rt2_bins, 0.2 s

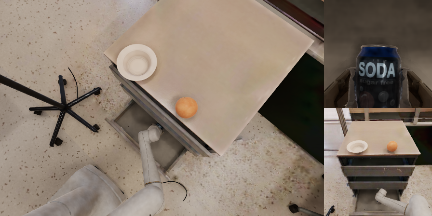R 628 -39 -670, 37 2 -93, 4 -100 0, 66. Camera 517 -170 711, 17 15 -97, 65 -76 0

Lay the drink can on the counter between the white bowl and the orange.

0 128 128 128 128 128 127 218
